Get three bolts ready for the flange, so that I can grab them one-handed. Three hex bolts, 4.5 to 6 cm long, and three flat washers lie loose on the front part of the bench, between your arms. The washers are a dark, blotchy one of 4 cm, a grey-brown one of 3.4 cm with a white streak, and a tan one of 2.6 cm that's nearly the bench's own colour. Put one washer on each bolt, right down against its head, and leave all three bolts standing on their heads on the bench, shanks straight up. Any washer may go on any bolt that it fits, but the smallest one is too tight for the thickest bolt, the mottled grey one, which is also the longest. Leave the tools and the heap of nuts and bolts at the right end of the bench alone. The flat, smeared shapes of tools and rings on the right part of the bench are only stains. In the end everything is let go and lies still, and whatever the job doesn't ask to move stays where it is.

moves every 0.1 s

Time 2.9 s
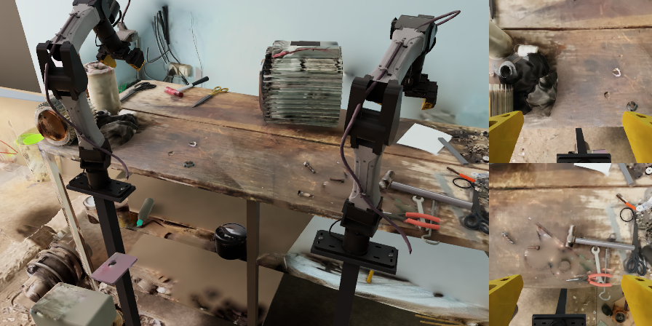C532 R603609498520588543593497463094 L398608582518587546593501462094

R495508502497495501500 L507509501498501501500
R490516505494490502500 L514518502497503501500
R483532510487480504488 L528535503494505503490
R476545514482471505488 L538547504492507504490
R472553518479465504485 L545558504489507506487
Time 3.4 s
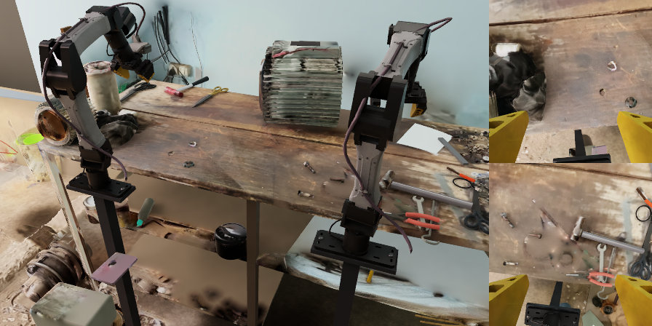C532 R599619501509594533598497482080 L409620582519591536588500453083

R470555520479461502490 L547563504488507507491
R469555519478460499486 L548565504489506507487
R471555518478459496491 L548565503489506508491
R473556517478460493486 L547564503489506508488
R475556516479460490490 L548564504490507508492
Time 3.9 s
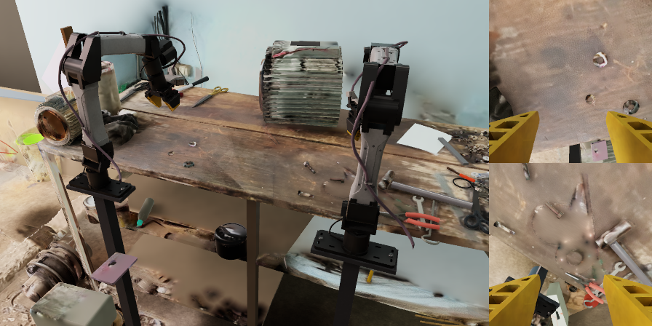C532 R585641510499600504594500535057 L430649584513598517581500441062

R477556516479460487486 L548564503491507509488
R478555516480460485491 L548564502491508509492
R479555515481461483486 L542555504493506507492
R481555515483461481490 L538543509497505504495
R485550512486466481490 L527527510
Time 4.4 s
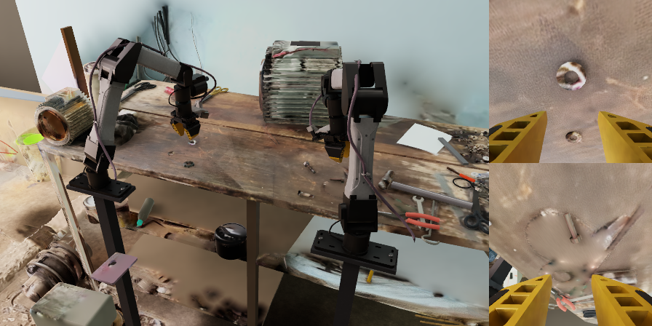C532 R574662517517597485567500574037 L444675582501600501574500433048

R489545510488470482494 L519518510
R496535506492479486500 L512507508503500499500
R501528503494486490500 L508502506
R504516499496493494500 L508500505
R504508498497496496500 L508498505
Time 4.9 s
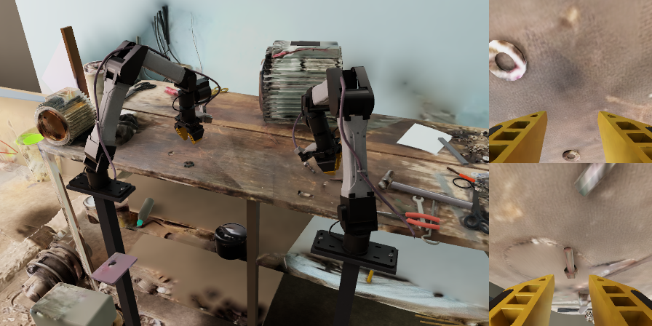C532 R570676520535592483546499589032 L447680583500600501573501432048

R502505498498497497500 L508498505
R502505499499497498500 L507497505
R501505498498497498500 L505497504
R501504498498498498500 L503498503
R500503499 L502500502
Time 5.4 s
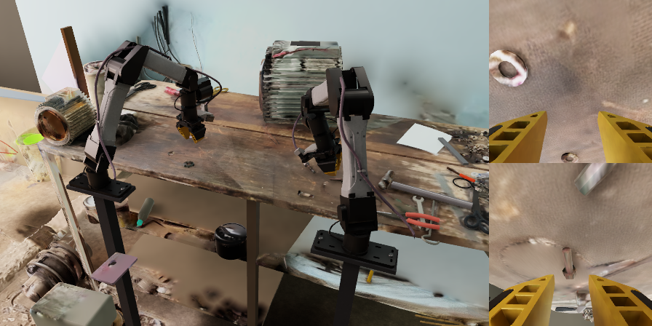C532 R570677520536592483544499590032 L449680584501600503573501432048

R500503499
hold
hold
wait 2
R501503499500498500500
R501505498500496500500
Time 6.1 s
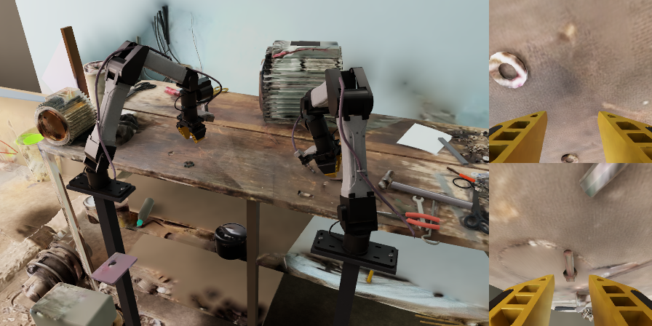C532 R570678519538591483543500590032 L449680585501600503573501432048

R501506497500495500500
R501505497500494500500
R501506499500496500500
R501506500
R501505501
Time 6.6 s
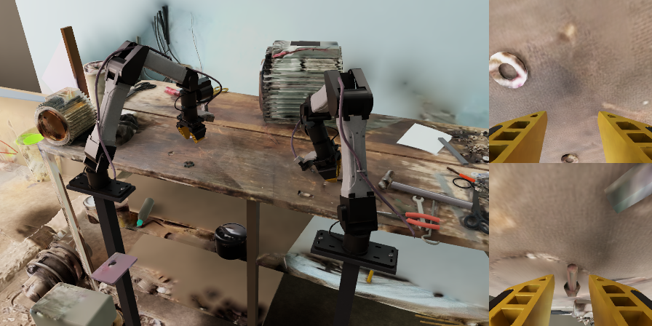C532 R571682518538591484538500593032 L449680585501600503573501432048

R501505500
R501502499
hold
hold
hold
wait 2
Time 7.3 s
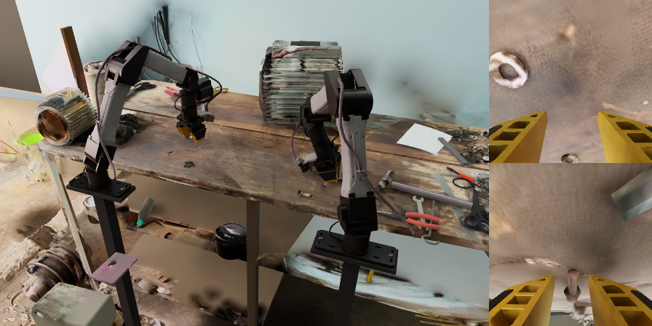C532 R571683518539591484537500593032 L449680585501600503573501432048

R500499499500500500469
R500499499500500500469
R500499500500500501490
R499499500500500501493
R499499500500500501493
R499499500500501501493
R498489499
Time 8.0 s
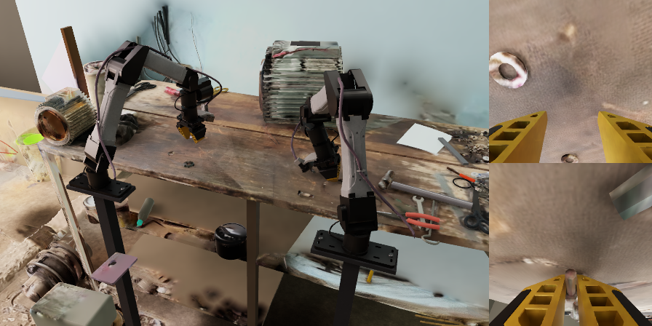C532 R571683518539591485537500593008 L449680585501600503573501432048

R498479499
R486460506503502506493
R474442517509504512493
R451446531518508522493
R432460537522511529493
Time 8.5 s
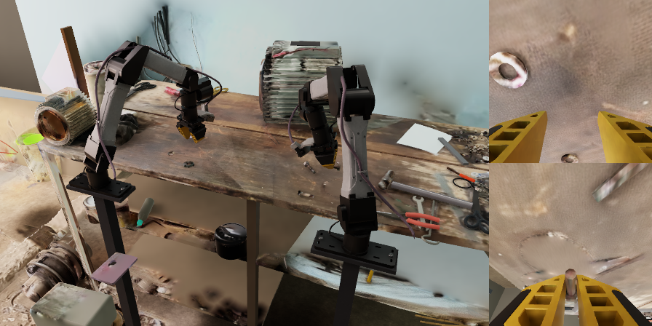C532 R564670521529595486539501592008 L449680585501600503573501432048

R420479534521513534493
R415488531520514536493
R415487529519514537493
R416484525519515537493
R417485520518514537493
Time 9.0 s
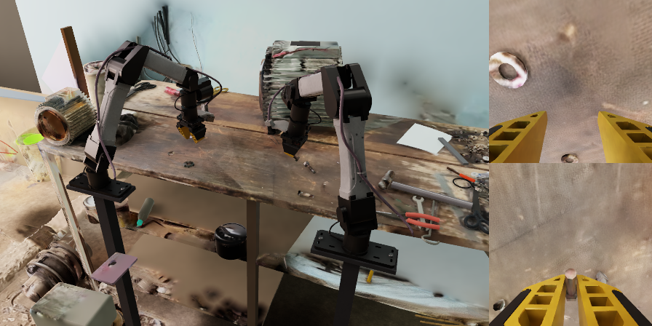C532 R533669537486597518552492585008 L449680585501600503573501432048

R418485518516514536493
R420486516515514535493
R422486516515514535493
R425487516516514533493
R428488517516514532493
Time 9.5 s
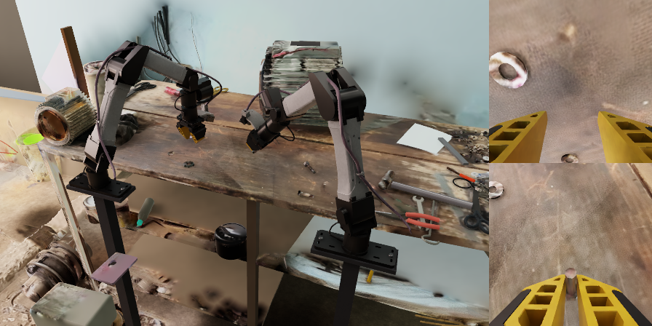C532 R503666547454574549564490576008 L449680585501600503573501432048

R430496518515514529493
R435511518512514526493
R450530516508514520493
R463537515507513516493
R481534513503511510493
